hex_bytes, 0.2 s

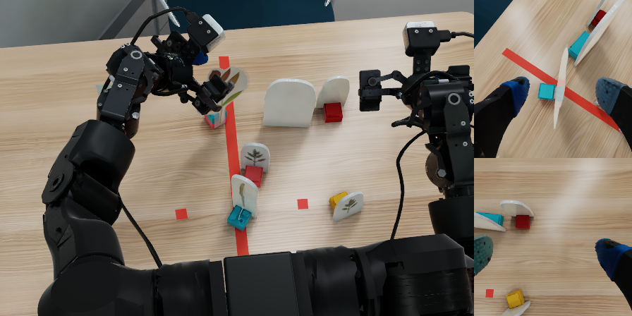R 258 899 579, -5 74 67, 100 1 7, 92. L -34 934 616, 56 69 46, 62 1 -78, 63. Camera 1120, 0 90 44, 100 0 0

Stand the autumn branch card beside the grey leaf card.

8008008008008008000007EC80E86B7F77F980B597
